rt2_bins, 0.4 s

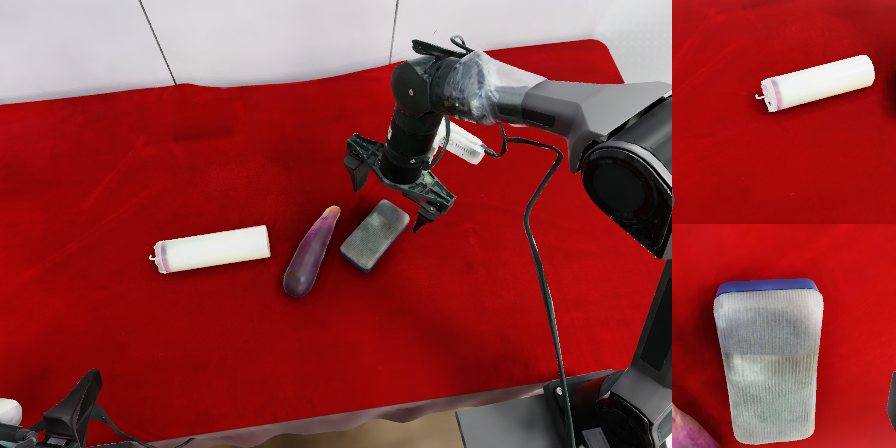R 316 -112 76, -13 12 -98, -74 -67 2, 100. L 100 276 251, 77 -25 -58, -27 -96 5, 100. Camera -4 15 715, 42 -6 -90, -15 -99 0

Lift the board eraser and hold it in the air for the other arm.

0 129 129 108 128 128 128 0 128 128 128 128 128 128 0
